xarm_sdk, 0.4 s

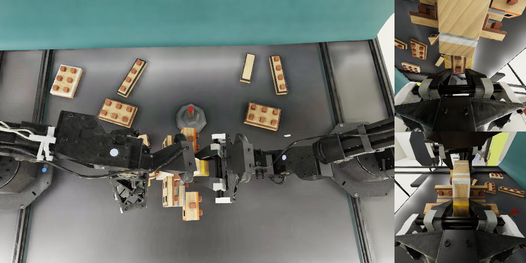R -29 1 109, 0 97 -24, 100 0 0, 30. L -42 138 147, 2 28 -96, -98 -17 -7, 31. Camera -120 -7 704, 29 -2 -96, -3 -100 1
right.set_servo_cartesian([-29.3, 0.8, 109.0, 179.9, -76.1, 90.3])
right.set_gripper_position(423)
left.set_servo_cartesian([-41.6, 138.4, 146.6, -175.8, 15.7, -78.8])
left.set_gripper_position(431)

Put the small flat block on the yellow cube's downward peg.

right.set_servo_cartesian([-29.4, 2.0, 113.2, 178.7, -76.7, 91.9])
right.set_gripper_position(0)
left.set_servo_cartesian([-41.7, 138.2, 146.2, -175.7, 15.9, -78.8])
left.set_gripper_position(0)
